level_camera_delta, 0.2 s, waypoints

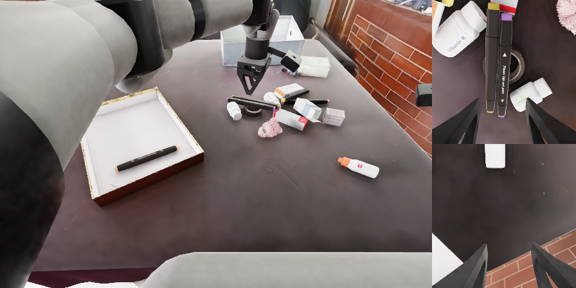R 428 288 262, -5 100 3, 50 -1 87, 43. L 100 317 533, 0 100 0, -39 1 -92, 45. Base. Camera 399, 0 72 70, 100 0 0

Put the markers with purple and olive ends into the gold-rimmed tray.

R505499497500500500501 L509499505501502500501 B500500500
